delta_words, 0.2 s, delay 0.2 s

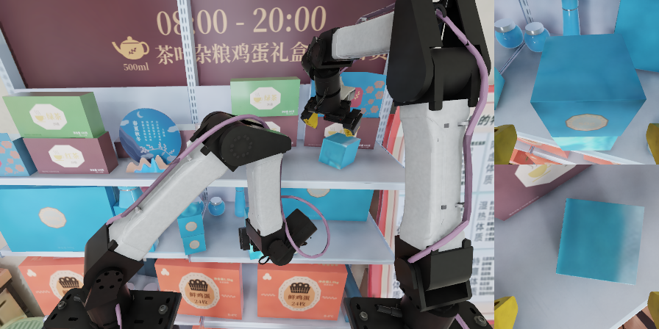R 232 245 674, 29 87 40, 76 4 -64, 93. L 31 524 569, -19 43 88, 98 2 20, 93. Camera 670, -1 47 88, 100 2 0

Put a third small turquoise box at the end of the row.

R right 22 down 22 away 9 tipaway 2 cw 9 tipright 6 open 1 L right 0 tipaway 0 open 1
